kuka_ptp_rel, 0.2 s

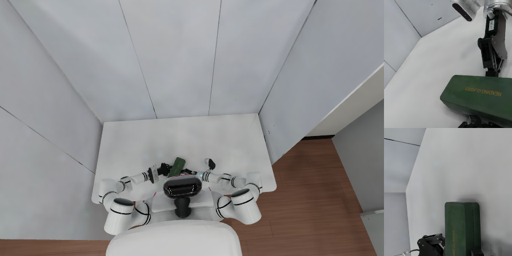R joints 26 104 -165 -58 -155 23 285, 298 13 21, 37 78 -50, -22 -45 -87, 0. L joints -27 -98 168 40 157 -43 -172, 340 91 14, 41 -76 -51, -86 -12 -50, 0. Camera -107 -34 1363, 48 -3 -88, -7 -100 -1

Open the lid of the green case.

R: PTP_REL {A1 -0.02, A2 0.01, A3 0.00, A4 0.06, A5 -0.04, A6 0.09, A7 0.00}
L: PTP_REL {A1 0.02, A2 -0.21, A3 -0.01, A4 -0.23, A5 -0.01, A6 -0.09, A7 0.02}
